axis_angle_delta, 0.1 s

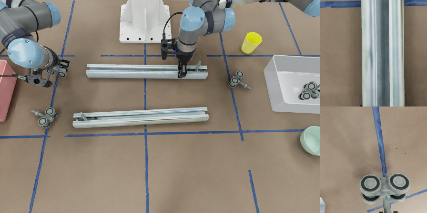R 302 -372 94, -54 -14 -83, -17 -95 27, 18. L 311 156 25, 0 0 -100, -100 3 0, 54. Camera 853 -6 814, -42 7 -91, 5 100 5

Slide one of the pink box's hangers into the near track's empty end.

right position: -0.5 3.7 -0.5; rotation: 0.73 0.62 0.28 20.9; gripper: 0.0
left position: 0.0 0.0 0.0; gripper: 1.4
